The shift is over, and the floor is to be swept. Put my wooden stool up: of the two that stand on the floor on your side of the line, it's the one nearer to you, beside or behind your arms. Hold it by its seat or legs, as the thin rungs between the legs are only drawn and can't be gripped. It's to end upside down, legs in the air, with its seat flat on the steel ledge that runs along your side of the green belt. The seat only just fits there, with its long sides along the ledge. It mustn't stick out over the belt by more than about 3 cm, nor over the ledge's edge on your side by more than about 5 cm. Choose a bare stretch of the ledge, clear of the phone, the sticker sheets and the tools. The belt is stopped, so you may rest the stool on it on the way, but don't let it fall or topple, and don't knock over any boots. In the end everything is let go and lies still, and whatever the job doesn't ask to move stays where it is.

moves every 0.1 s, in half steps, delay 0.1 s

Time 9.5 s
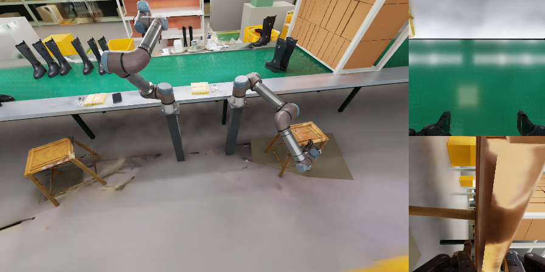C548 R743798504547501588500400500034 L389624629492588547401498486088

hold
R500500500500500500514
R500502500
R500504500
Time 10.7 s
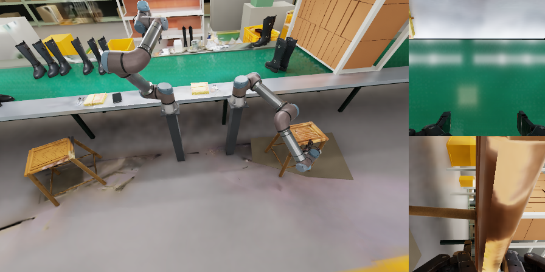C548 R743799503547501588501400500035 L389624629492588547401498486088

hold
R500502502500500500466
R500502502500500500466
R500502502500500500466
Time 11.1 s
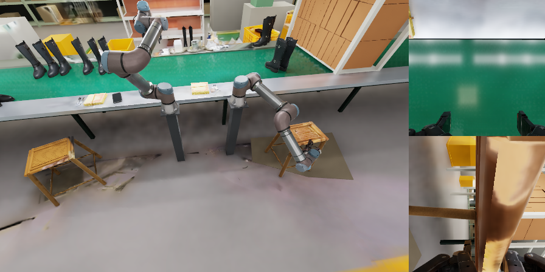C548 R743799503547501588501400500035 L389624629492588547401498486088

hold
R500504502500500500468
R500504502500500500468
R500504502500500500468
R500504502
R500504502
R500504502
R500504502
R499504504
R499502504
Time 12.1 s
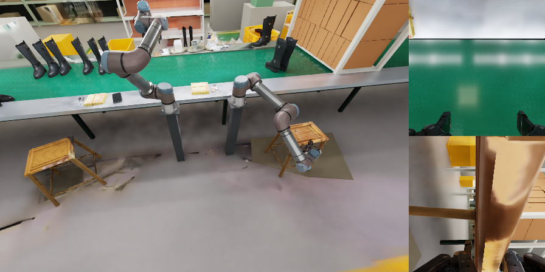C548 R743798503547501588501400500033 L389624629492588547401498486088

R499502506
R498500510498500500490
R497496516496500499490
R494492523494500499490
R492484537492500499490
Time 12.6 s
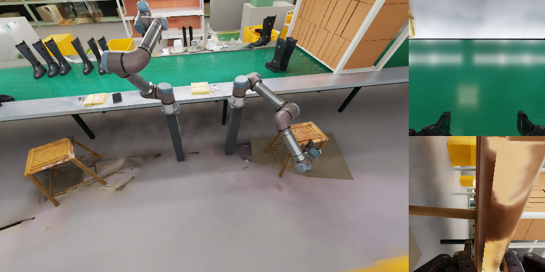C548 R742798504547502588500400501033 L389624629492588547401498486088

R500500500500500500490
R500500500
R503500492
R501500492
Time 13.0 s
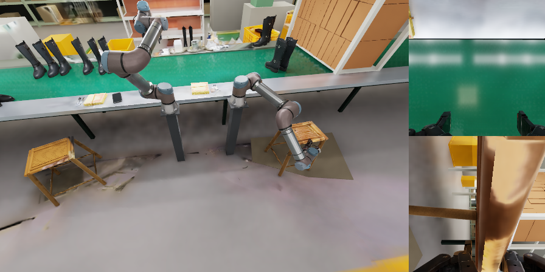C548 R742798505547502588500400502033 L389624629492588547401498486088

R501500494
R501500496
hold
hold
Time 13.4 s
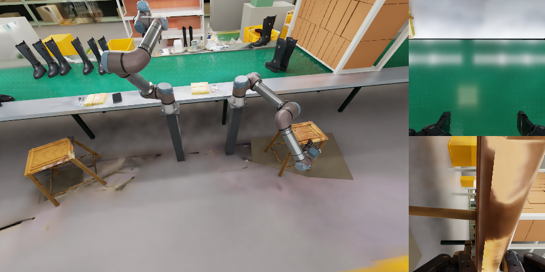C548 R742798505547501588500400501033 L389624629492588547401498486088

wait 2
R500498498
R500494498
R500490498
R500482502
R499476506498500500490
R498468512496500497490
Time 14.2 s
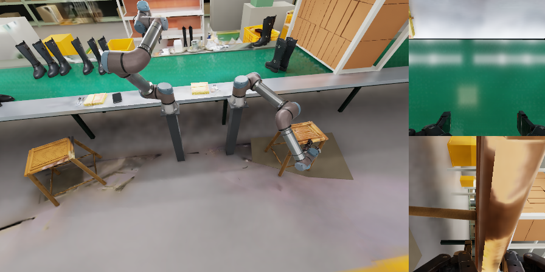C548 R742798505547501588501400501033 L389624629492588547401498486088

R497462518494500497490
R495458530490500496490
R493458539489500496490
R489454551487500496490
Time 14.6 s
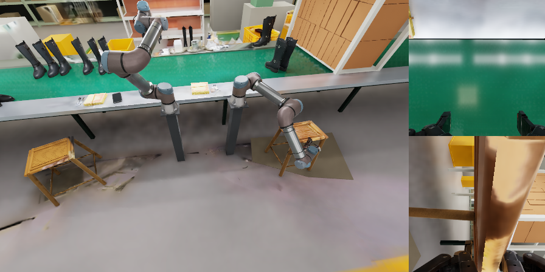C548 R741795508547503588500400504032 L389624629492588547401498486088

R488454561485500495490
R484452570483500495490
R483452574481500495490
R483452578481502495490
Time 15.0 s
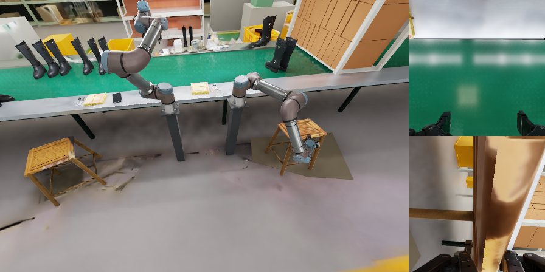C548 R739790516547508588498401510032 L389624629492588547401498486088

R482452580481502495490
R482450580481502495490
R482450582481500495490
R481442576479498492490
